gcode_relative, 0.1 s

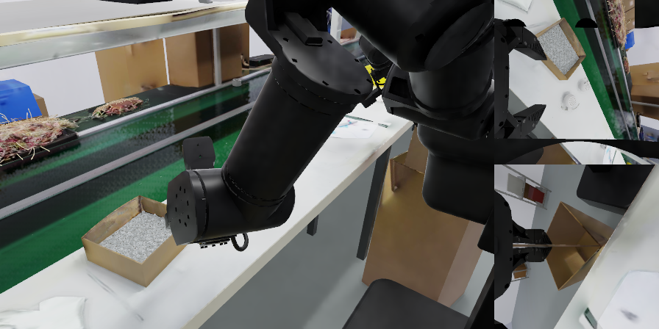R 190 -541 89, -56 -32 -77, 52 -85 -3, 5. L 343 404 150, 57 -41 -71, -59 -81 0, 100. Camera -88 802 610, 55 -67 -49, -78 -63 0

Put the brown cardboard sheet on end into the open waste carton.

T1 G91 G1 X-0.6 Y1.0 Z-7.0 A-0.3 B0.1 C0.5 S0.0
T2 G91 G1 X0.0 Y0.0 Z0.0 A0.0 B0.0 C0.0 S100.2
